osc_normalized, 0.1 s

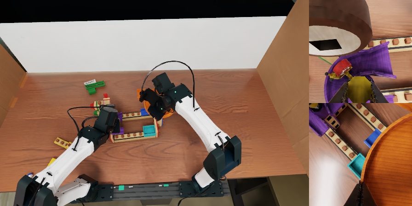R 290 -38 243, 24 41 -88, 82 -57 -4, 3. L 294 157 164, 70 0 -71, -3 -100 -2, 23. Camera -150 -30 964, 56 -2 -83, -4 -100 0

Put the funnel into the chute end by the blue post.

[0.000, 0.000, 0.000, 0.000, 0.000, 0.000, 1.00, 0.000, 0.000, -0.009, 0.003, 0.006, 0.000, 1.00]
